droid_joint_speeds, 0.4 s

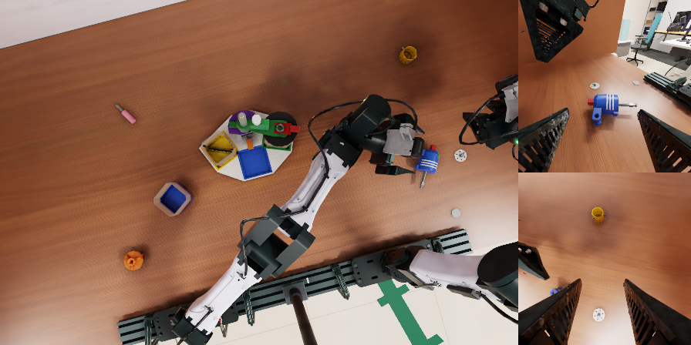R joints -52 101 72 -44 -32 -58, 300 -492 126, 58 12 -81, 19 -98 -1, 58. L joints -54 157 124 1 61 28, 249 -352 76, -47 -85 -26, -87 48 0, 93. Camera 263 22 888, 4 -1 -100, -26 -97 0

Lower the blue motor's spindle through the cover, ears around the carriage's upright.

[0.00, -0.01, -0.02, 0.02, -0.01, 0.00, 0.37, -0.02, 0.08, 0.07, 0.01, 0.01, -0.02, 0.17]
